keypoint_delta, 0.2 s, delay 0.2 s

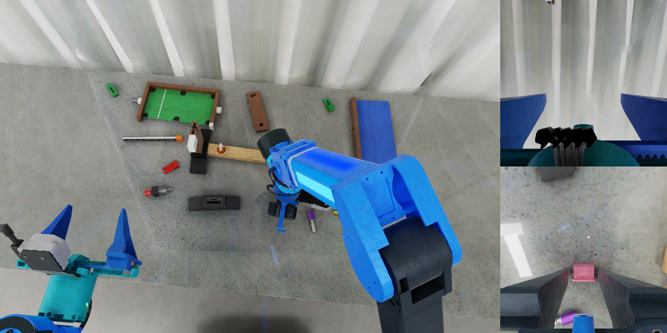R 76 736 216, 0 100 1, 21 -1 98, 35. L -234 474 117, 8 9 99, -100 5 8, 84. Camera 750, 0 92 38, 100 0 0

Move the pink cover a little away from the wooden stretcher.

R500500500505500522495500478 L500500500
